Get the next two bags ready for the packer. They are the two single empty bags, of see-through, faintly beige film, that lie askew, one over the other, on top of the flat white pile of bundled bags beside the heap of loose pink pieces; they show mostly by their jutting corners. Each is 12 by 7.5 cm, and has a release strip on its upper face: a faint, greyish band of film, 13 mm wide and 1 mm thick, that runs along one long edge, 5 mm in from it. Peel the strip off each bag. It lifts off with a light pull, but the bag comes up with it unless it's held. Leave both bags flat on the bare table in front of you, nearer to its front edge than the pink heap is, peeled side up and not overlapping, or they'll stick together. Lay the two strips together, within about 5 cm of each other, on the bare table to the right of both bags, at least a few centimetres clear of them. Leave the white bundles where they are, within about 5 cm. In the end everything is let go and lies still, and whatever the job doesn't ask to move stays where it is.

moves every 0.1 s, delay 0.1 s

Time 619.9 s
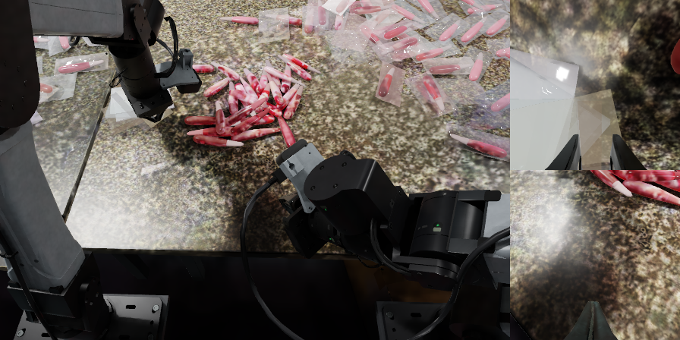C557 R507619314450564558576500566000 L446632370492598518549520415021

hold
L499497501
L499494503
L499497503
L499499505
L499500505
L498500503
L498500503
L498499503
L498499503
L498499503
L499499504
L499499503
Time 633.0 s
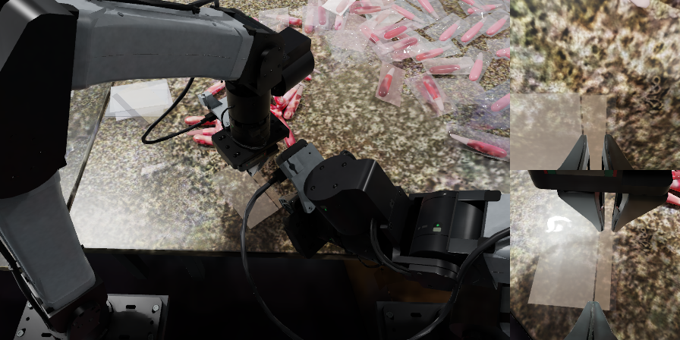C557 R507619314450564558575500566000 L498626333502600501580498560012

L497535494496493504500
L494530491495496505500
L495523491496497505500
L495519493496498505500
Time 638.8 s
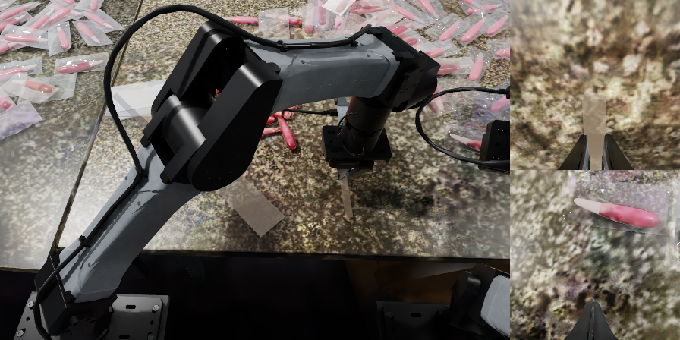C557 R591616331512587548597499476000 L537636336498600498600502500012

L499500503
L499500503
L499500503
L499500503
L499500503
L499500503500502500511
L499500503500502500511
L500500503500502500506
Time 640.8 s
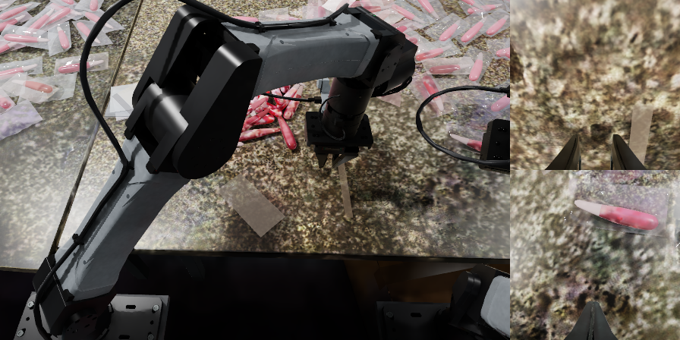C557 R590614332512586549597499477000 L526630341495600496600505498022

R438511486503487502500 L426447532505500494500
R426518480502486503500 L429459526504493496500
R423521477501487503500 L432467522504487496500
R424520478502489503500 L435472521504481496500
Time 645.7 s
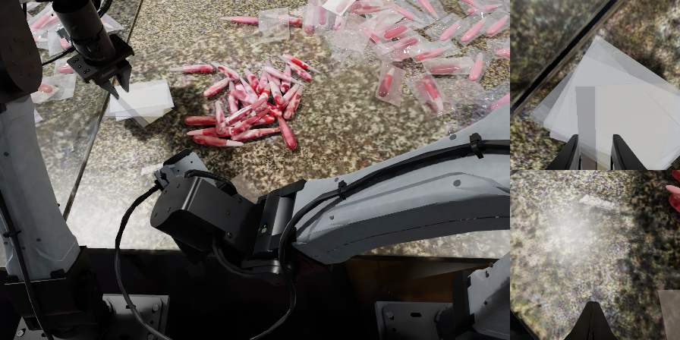C557 R471622314451565558576499565000 L430627380503600505572495570022

L499520494495501500500
L499519494495501500500
L499519494495501500500
L499519494495501500500
L499519494495501500500
L499517495496500500500
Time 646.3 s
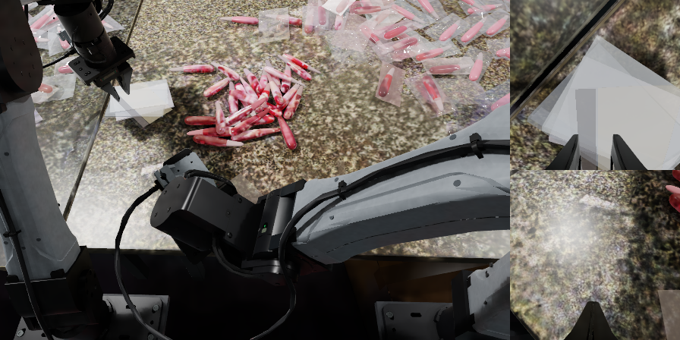C557 R471622314451565558576499565000 L430628379503600504572495569022

L499511497
L499504499
hold
hold
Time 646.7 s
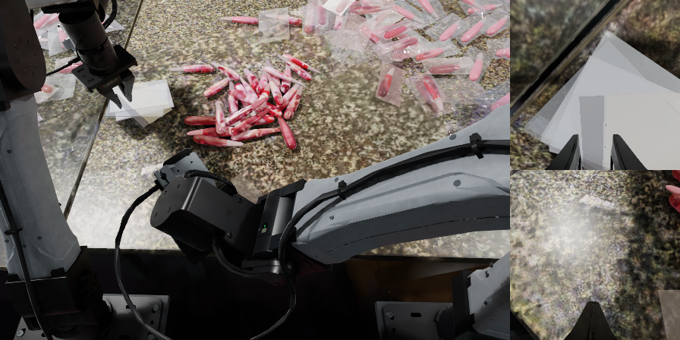C557 R471622314451565558576499565000 L430632378503600501572497569022

L500501500500500500489
L500501500500500500489
L500501500500500500494
hold
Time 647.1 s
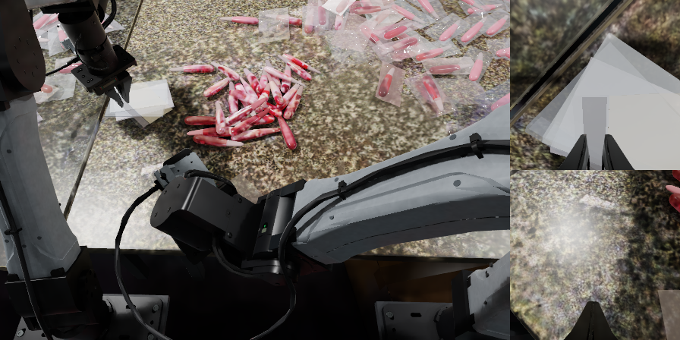C557 R471622314451565558576499565000 L430632378503600501572497569012

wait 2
L500496504502500500500
L500491509504500500500
L501486509504500501500
L501480509504500502500
L503473501500500503500
L503468493496500503500
L502473495498500503500
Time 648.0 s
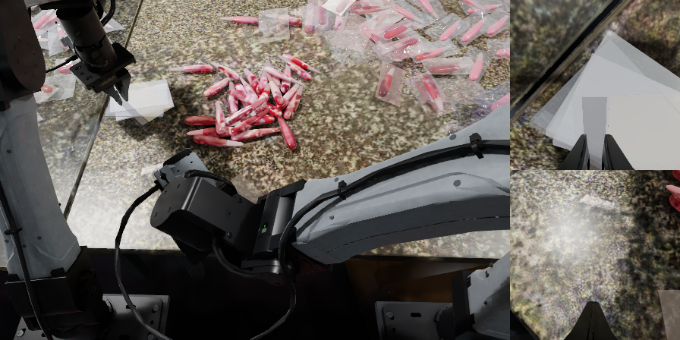C557 R471622314451565558576499565000 L430629377503600498572499569012

L501480504503500503500
L502483507504500503500
L501483506504500502500
L502483507504500502500
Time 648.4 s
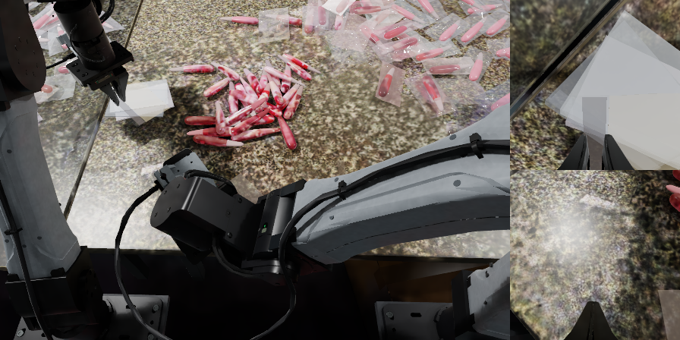C557 R471622314451565558576499565000 L430628375503600495572502569012

L502483507504500502500
L501486506504499502500
L501489503503499501500
L499491501
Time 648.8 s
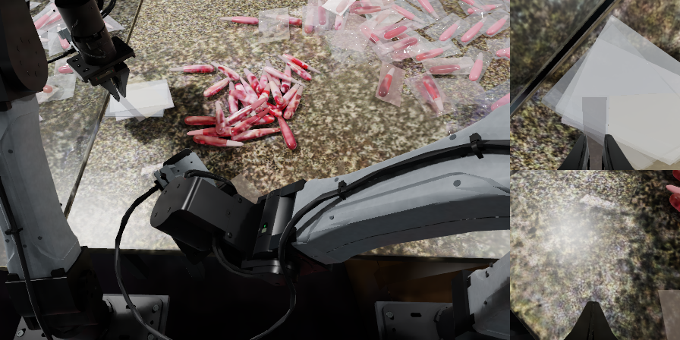C557 R471622314451565558576499565000 L430626377501600496572502569012

L500491501
L500492502
L500494501
L500498500
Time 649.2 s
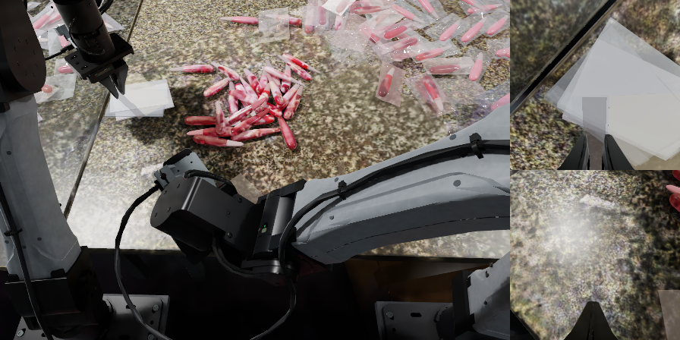C557 R471622314451565558576499565000 L430624377501600498572501570012

hold
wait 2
L505502488
L510502477
L518504458
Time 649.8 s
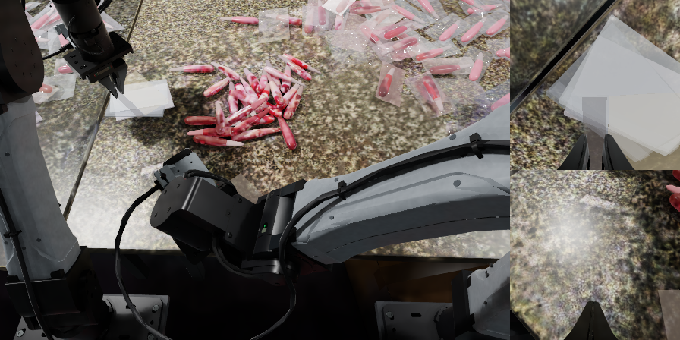C557 R471622314451565558576499565000 L431623375501600498572501569012

L523507448499501500500
L526509439
L526510438498501500500
L525511437
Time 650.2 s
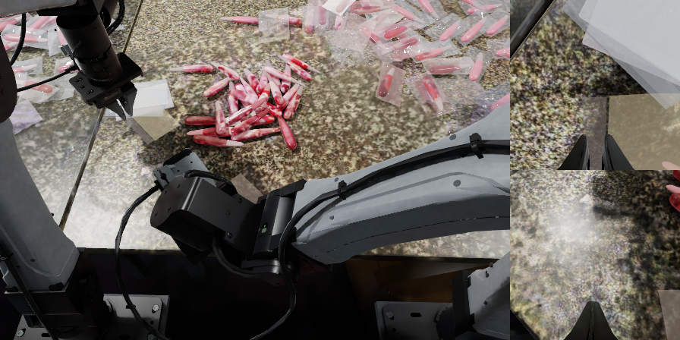C557 R471622314451565558576499565000 L439622359501600499574500568012

L524511437
L524512437497499500500
L524512438
L521517445498499501500
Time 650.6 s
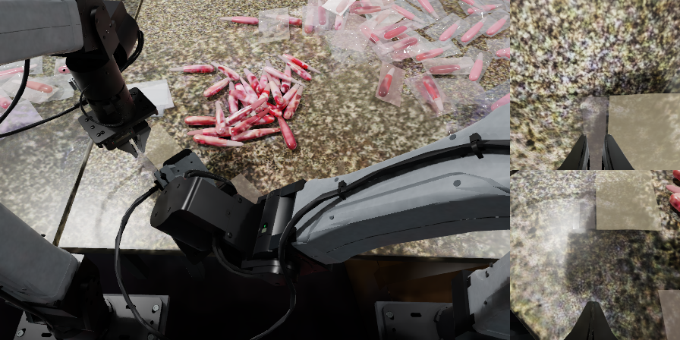C557 R471622314451565558576499565000 L448623338501600499576500565012

L518521452498498501500
L510529468497497501500
L503535481496496501500
L498534489496497501500
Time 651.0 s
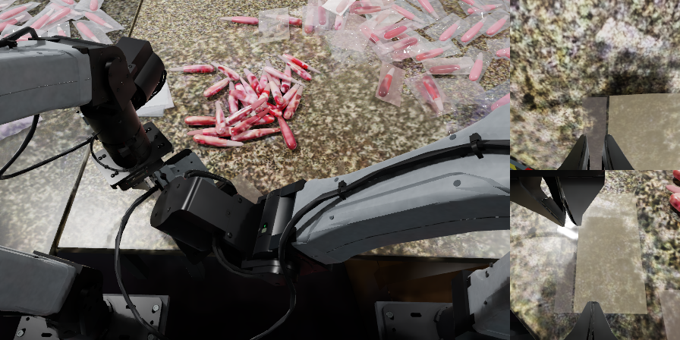C557 R471622314451565558576499565000 L454627326501600502576498565012

L497532489494498502500
L497525488493499502500
L497519489494499502500
L497514490495500502500
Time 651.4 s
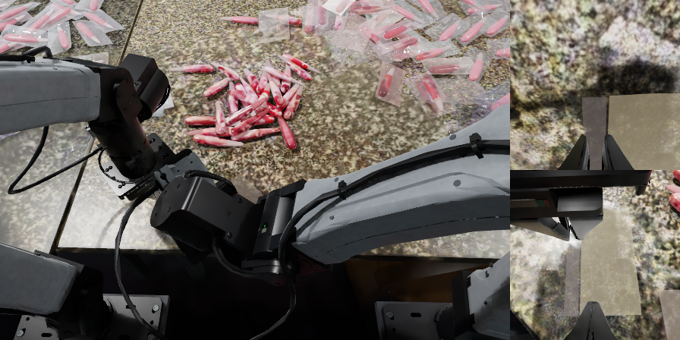C557 R471622314451565558576499565000 L454633325501600502575497566012

L497513490495500502500
L497513490495500502500
L497513490495500502500
L497511492495500501500
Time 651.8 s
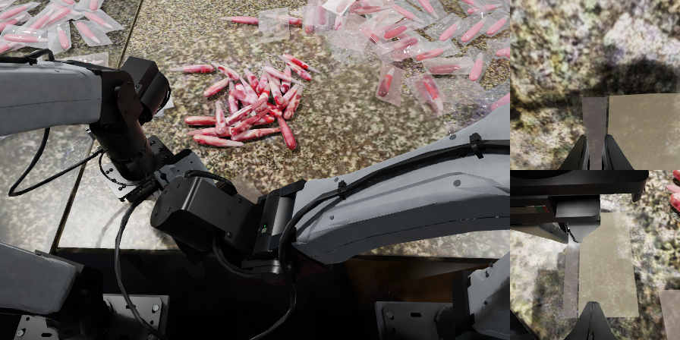C557 R471622314451565558576499565000 L454634324501600501575499567012

L498506496497500501500
L499504498
L499503498
L499503498
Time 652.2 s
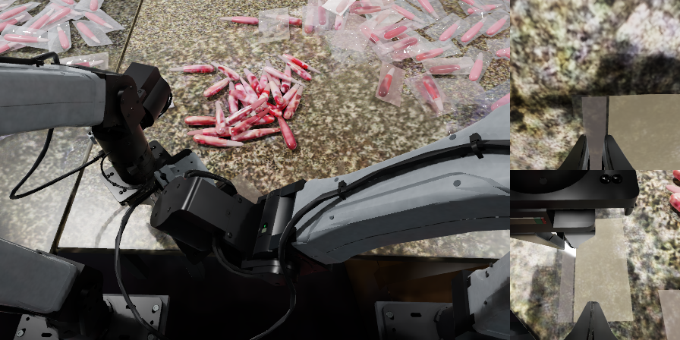C557 R471622314451565558576499565000 L454635323500600499575501567012

L499503498
L499503498
L499503498
L499503498
L499503498
L499503498
L499503498
R496510504502500502500 L499503498
R492520509504500504500 L499503498
R494532511505500502500 L499503498
R500540511505500499500 L499503498
R505534508504501498500 L499503498
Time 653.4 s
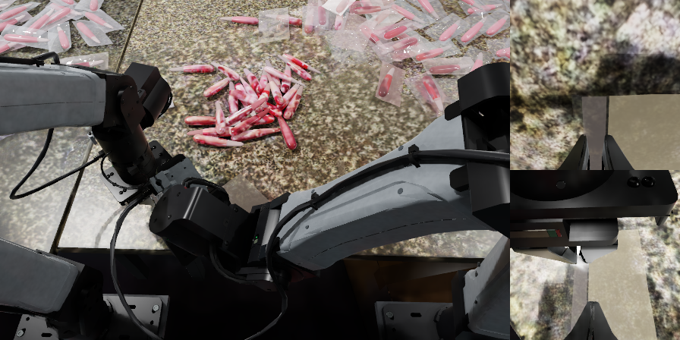C557 R465627315445558560575503566000 L454635323500600499575501567012

R509528506502501497500 L499503498
R511523503501501497500 L499503498
R511521502501502497500 L499503498
R511516501501502497500 L501496505502500499500
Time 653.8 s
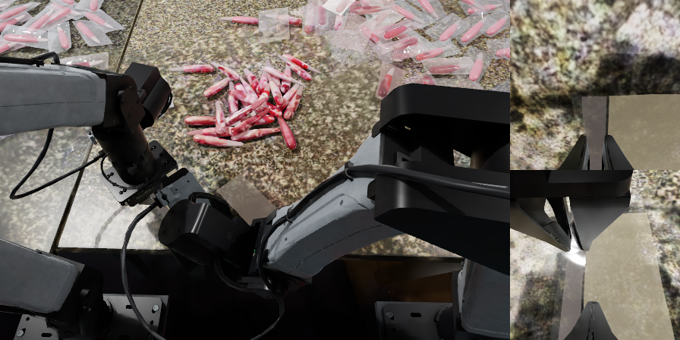C557 R465634316444556560574502567000 L454635323500600499575501567012

R512516501500502496500 L503489512505500498500
R513516500500501495500 L503478512505500498500
R513516500500501495500 L502466513505500498500
R514502500499501495500 L507456519506501498500
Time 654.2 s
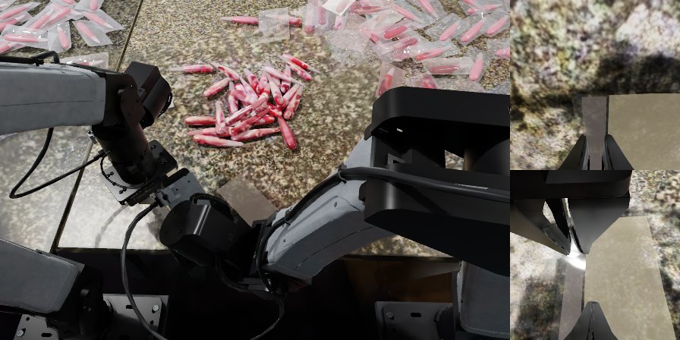C557 R465634316443555561575503567000 L454634323500600498575501567012

R515489500499501494500 L512453524507503498500
R535481502497506495500 L523462528505506498500
R552477506495511498500 L532472529503509498500
R569474511494517502500 L537483529501510499500
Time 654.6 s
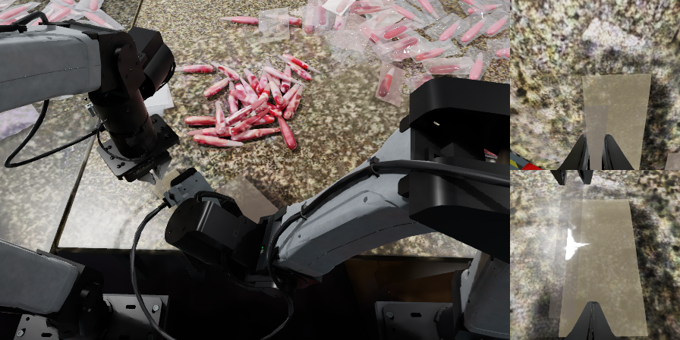C557 R473634316451562561576496565000 L458623329500600500577500564012

R578472515494522505500 L538487528500509499500
R584474516493524506500 L540487528500509499500
R585476516493525506500 L541487527501509498500
R584478515493524506500 L546490522501511498500
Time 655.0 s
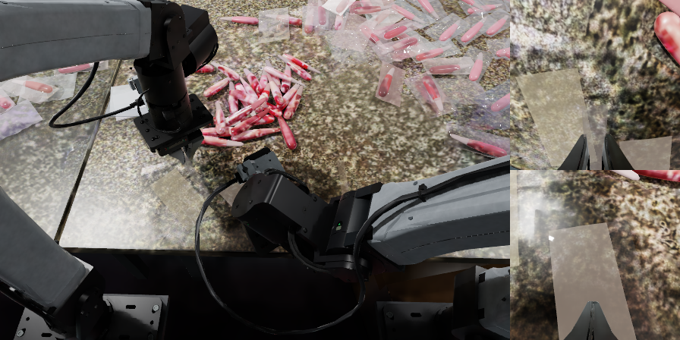C557 R502629320468570564588497548000 L470622337498600498584503554012

R582479512493523507500 L549492516501513498500
R581482511493521506500 L555495508501515498500
R580483510493520505500 L558497503501516498500
R579485509493517503500 L561498498501517498500
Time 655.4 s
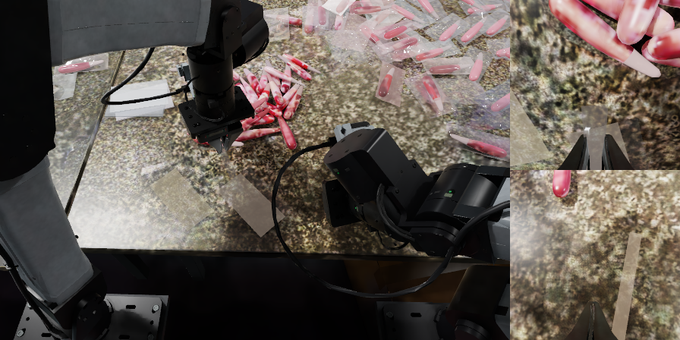C557 R534623325487576564598501519000 L486622341498600498591503540012

R577486508492514502500 L561499496501517498500
R575484509493511502500 L560499496500516498500
R571477514495509502500 L560499496500516498500
R566473518498506501500 L561500496501517498500
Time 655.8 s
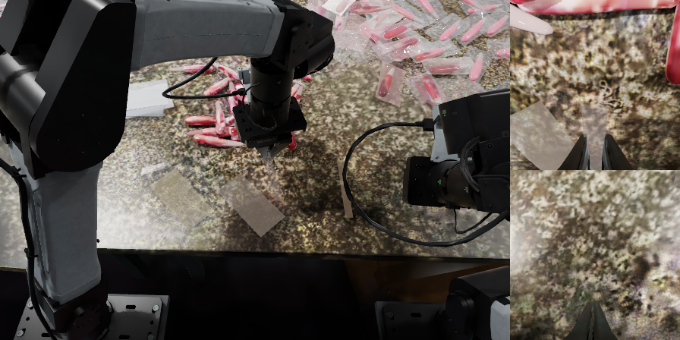C557 R567622326507584554599501486000 L505625339497600498597503523012

R562476517498504500500 L561500494501518498500
R546481514499500500500 L556504495500517498500
R533482514501498499500 L550507497500516498500
R515483512503496499500 L532513499500511498500
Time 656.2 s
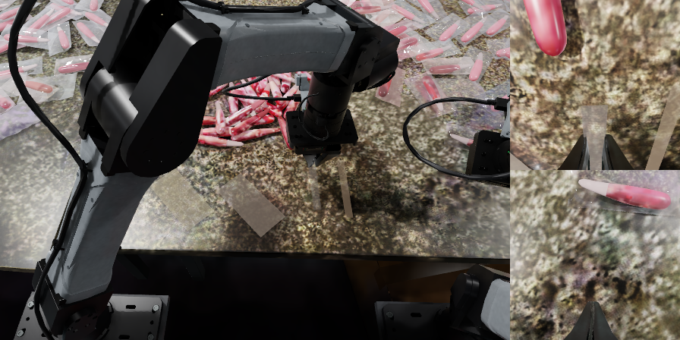C557 R588619329514588545596499473000 L524628337497600498600503506012

R506484510505496499500 L517517500500507498500
R501486508505497499500 L507513502500504498500
R501486508505498499500 L503513501500503498500
R502486508505499499500 L500511499
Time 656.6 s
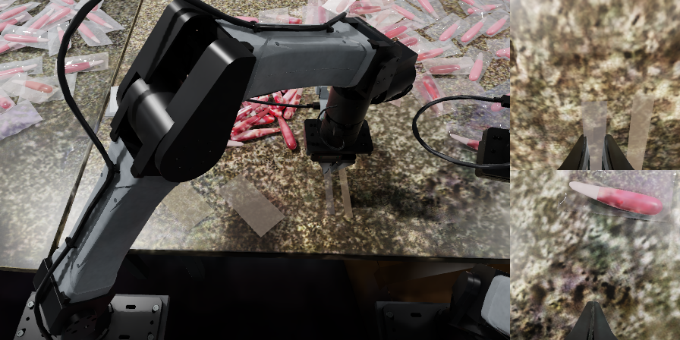C557 R590619330512589544597499475000 L530633337498600499600502500012

R502486508505499500500 L499506498
R501488507505499500500 L500502499
R500491505504500500500
R500495502 L500502499
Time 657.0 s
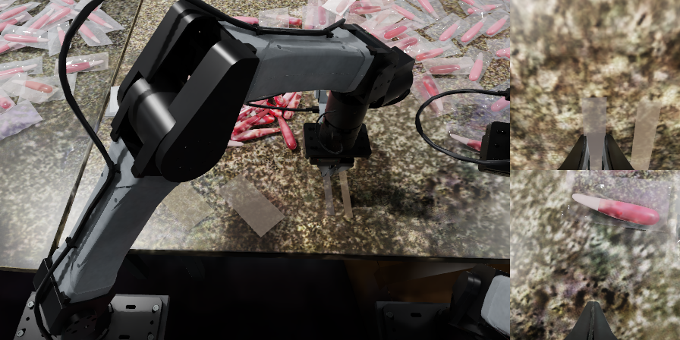C557 R591616331512588547597499476000 L530635337498600499600502500012

R501497502
hold
hold
hold
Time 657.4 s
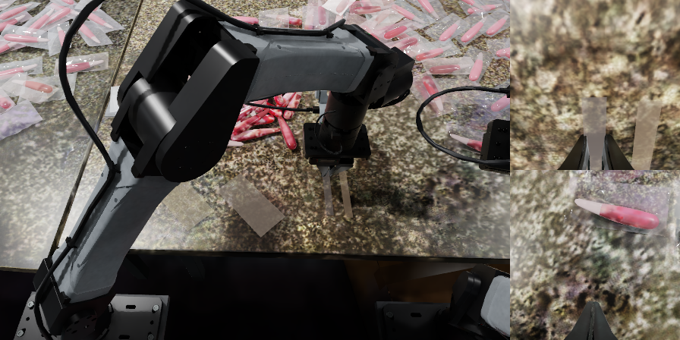C557 R591615332512587548597500476000 L530635337498600499600502498012

hold
hold
hold
hold
L500500500500499500511
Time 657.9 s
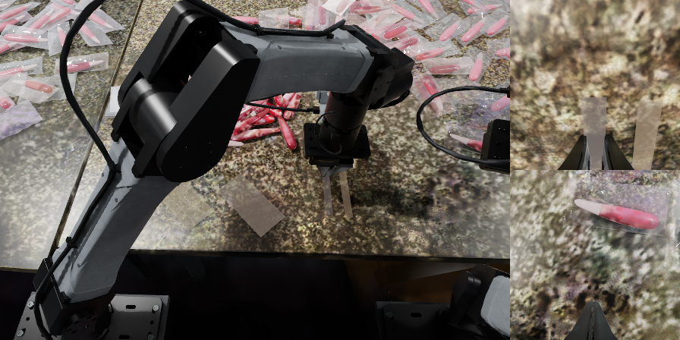C557 R591615332512587548597500476000 L530636337498600499600502497012

L500500500500499500511
L500500500500499500506
hold
hold
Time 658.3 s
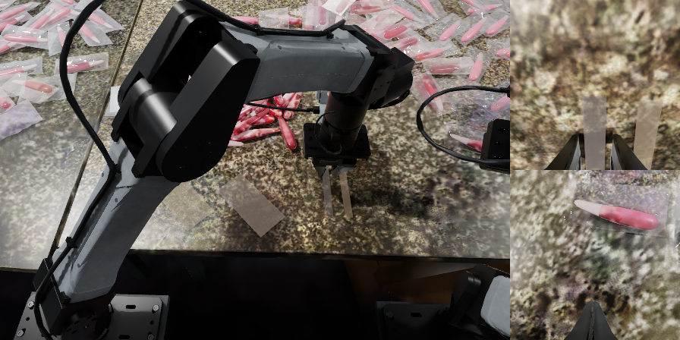C557 R591615332512587548597500476000 L530635337498600499600502497022

hold
L503496501500500499500
L505493503501500498500
L507484504502500497500
L509475505502500496500
L505456505502500496500
L500441504503500496500
L488433502503500496500
L479426501505500494500
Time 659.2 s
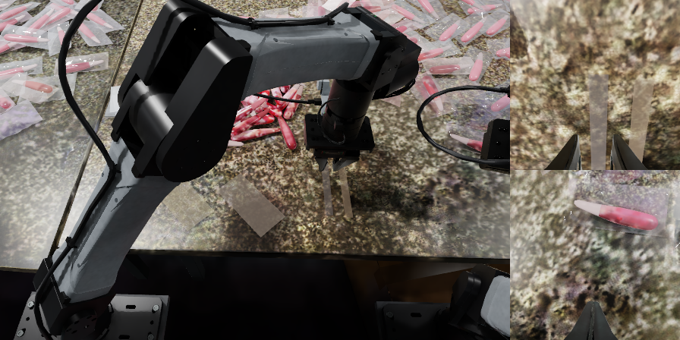C557 R591615332512587548597500476000 L528629336495600496600505497022

L470419502506500492500
L464418501507501492500
L458427497505501494500
L458436495504502496500
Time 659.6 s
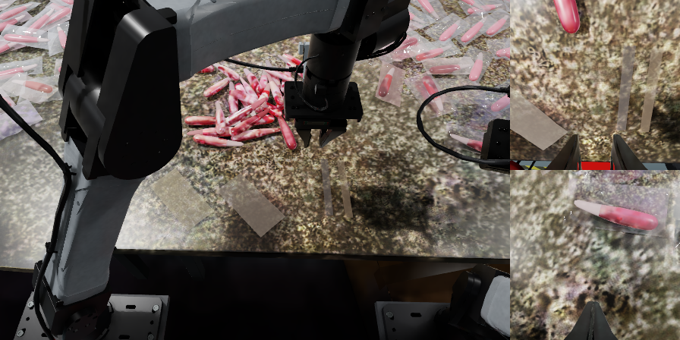C557 R591615332512587548597500476000 L519609335499600498600501499022

L461448492502502499500
L464456489501502500500
L478467493502502499500
L489475497503502497500
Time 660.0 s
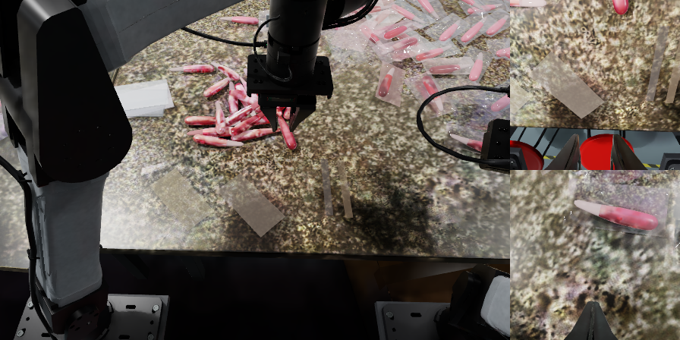C557 R591615332512587548597500476000 L507597332496600496600504499022

L494480500504502496500
L495480500504502496500
L495480500504501496500
L495480499504501496500
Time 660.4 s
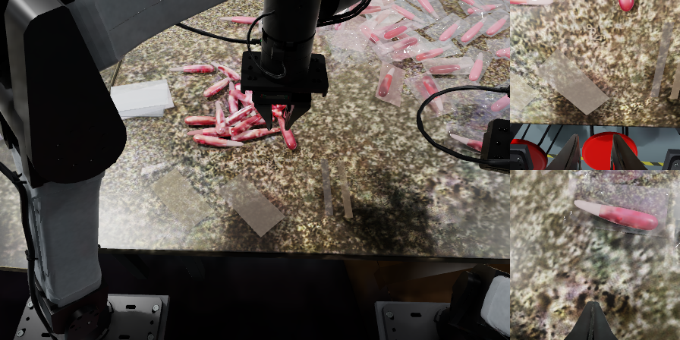C557 R591615332512587548597500476000 L506596332496600496600504498022

L496482500504501497500
L498488500503500498500
L500494502
L501499501
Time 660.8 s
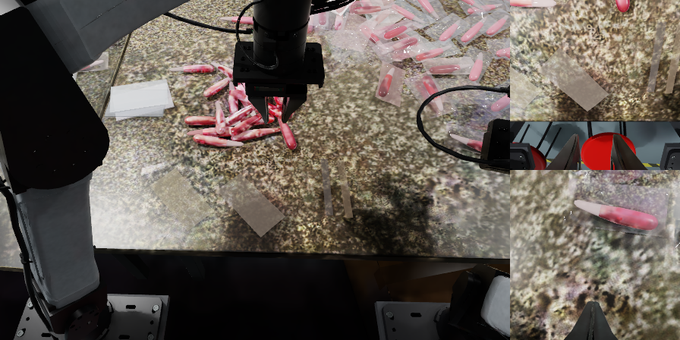C557 R591615332512587548597500476000 L505591331499600498600501497022

hold
hold
hold
hold
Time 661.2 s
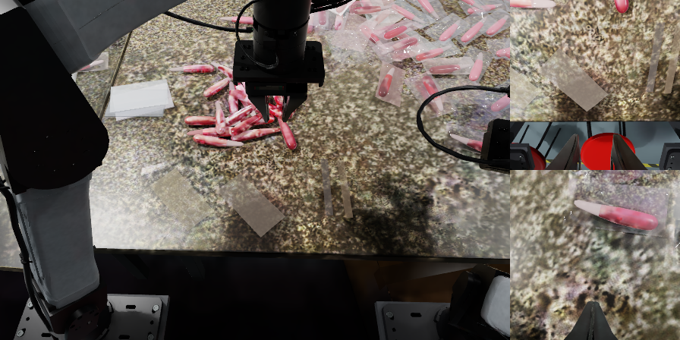C557 R591615332512587548597500476000 L505591331499600499600501497022

hold
hold
hold
hold
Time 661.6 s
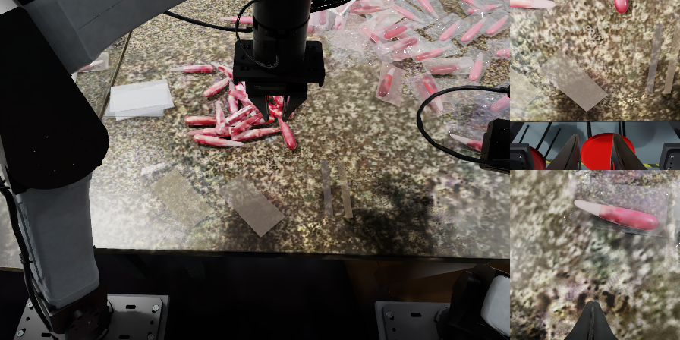C557 R591615332512587548597500476000 L505591331499600499600501497022

hold
hold
hold
hold
